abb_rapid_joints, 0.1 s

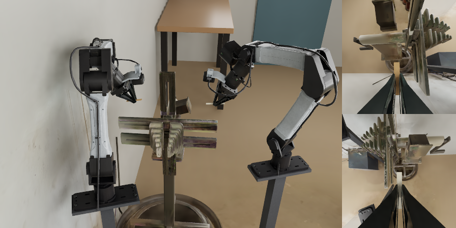R joints 27 69 62 -59 -20 -38, 217 -138 1138, 19 47 -86, 93 -36 1, 10. L joints -10 112 101 -79 34 102, 350 155 1121, -9 -55 -83, -93 34 -12, 10. Camera -839 306 1763, 83 -21 -51, -25 -97 0
T_ROB_R: MoveAbsJ [26.8,69.5,61.8,-58.7,-19.5,-38.4], vmax, fine, tool0;
T_ROB_R: g_MoveTo 9.6;
T_ROB_L: MoveAbsJ [-9.7,111.9,100.9,-78.9,33.8,102.3], vmax, fine, tool0;
T_ROB_L: g_MoveTo 10.1;

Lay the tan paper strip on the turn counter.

T_ROB_R: MoveAbsJ [24.5,73.7,66.5,-60.2,-19.5,-42.2], vmax, fine, tool0;
T_ROB_R: g_MoveTo 7.0;
T_ROB_L: MoveAbsJ [-12.8,118.3,108.5,-78.3,39.1,98.4], vmax, fine, tool0;
T_ROB_L: g_MoveTo 7.8;
